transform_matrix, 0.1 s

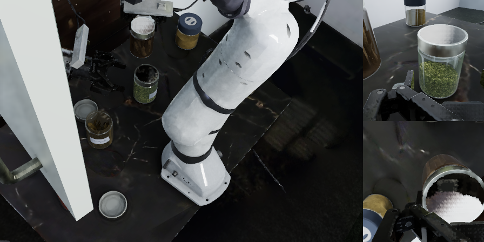R 389 -448 167, 0 0 -100, 63 77 0, 78. L 311 -319 86, -63 -72 -29, -76 65 0, 88. Camera -227 121 1004, 29 -44 -85, -67 -73 15
right matrix: -0.774 0.633 -0.001 0.389 0.633 0.774 0.000 -0.448 0.001 -0.001 -1.000 0.167; gripper: 0.078
left matrix: -0.189 -0.757 -0.626 0.311 -0.226 0.653 -0.723 -0.319 0.956 0.005 -0.294 0.086; gripper: 0.088

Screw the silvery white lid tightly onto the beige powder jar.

right matrix: -0.741 0.672 -0.002 0.392 0.672 0.741 0.002 -0.455 0.003 0.000 -1.000 0.142; gripper: 0.037
left matrix: -0.196 -0.739 -0.645 0.309 -0.220 0.674 -0.705 -0.321 0.956 0.003 -0.295 0.070
